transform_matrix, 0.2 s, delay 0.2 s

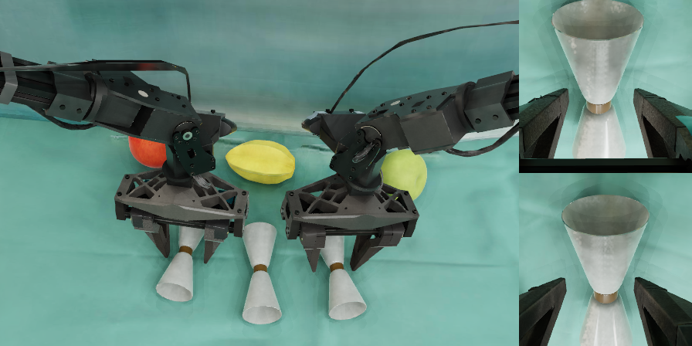R 127 -94 31, -15 16 -98, 18 -97 -18, 47. L 137 90 25, -14 3 -99, -13 -99 -1, 46. Camera -295 -19 715, 63 2 -78, 4 -100 0
right matrix: 0.972 0.179 -0.150 0.127 0.202 -0.967 0.156 -0.094 -0.118 -0.182 -0.976 0.031; gripper: 0.047
left matrix: 0.983 -0.126 -0.135 0.137 -0.123 -0.992 0.028 0.090 -0.137 -0.011 -0.990 0.025; gripper: 0.046

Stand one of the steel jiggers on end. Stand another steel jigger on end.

right matrix: 0.969 0.190 -0.161 0.122 0.213 -0.968 0.136 -0.098 -0.129 -0.166 -0.978 0.023; gripper: 0.046
left matrix: 0.982 -0.132 -0.135 0.137 -0.129 -0.991 0.036 0.093 -0.139 -0.018 -0.990 0.023
